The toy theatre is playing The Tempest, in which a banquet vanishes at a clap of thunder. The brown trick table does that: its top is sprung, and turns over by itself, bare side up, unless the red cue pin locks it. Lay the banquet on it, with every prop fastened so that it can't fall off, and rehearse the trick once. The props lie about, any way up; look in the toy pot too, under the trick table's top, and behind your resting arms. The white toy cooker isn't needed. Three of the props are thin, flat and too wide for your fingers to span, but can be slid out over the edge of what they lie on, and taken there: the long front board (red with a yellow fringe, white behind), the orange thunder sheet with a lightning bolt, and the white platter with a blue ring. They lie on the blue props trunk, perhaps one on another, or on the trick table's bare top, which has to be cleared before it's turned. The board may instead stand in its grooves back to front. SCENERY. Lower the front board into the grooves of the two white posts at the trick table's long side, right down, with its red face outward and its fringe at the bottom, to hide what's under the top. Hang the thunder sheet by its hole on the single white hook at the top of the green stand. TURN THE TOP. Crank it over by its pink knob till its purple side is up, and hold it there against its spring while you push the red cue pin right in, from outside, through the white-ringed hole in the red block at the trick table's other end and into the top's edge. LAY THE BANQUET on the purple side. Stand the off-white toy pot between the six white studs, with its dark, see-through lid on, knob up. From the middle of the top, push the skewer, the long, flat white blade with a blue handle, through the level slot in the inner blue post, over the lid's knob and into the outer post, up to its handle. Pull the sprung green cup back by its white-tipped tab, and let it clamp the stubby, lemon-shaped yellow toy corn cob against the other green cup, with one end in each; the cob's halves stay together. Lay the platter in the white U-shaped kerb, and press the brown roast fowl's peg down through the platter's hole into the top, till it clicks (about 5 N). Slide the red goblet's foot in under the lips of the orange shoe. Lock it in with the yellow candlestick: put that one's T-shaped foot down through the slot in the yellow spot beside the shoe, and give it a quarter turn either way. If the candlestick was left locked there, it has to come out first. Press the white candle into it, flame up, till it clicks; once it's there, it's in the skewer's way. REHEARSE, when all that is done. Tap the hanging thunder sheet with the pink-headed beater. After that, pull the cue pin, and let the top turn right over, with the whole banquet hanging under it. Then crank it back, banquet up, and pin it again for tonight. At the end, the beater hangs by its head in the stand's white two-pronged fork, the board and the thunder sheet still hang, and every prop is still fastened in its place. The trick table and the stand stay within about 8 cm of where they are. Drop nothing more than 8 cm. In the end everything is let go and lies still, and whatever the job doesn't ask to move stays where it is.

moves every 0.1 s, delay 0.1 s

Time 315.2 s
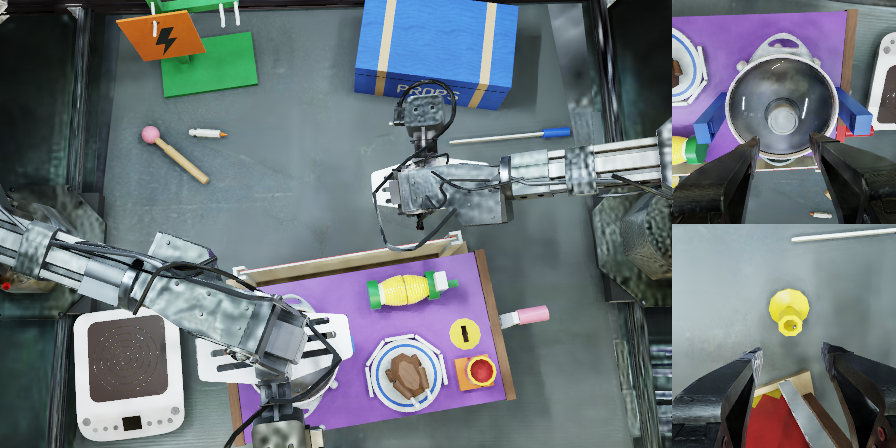C578 R538715307526592529596473499045 L487681248502599488401500485039

R503505498
R503505498
R502505498
R502504498
R501503499
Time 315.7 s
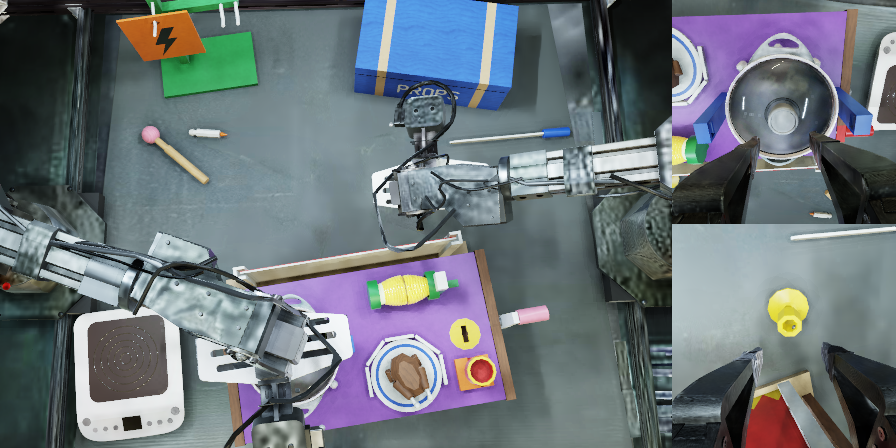C578 R539716307527592528596473499045 L487681248502599488401500485039

hold
hold
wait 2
R502507503
R504513507499500499500
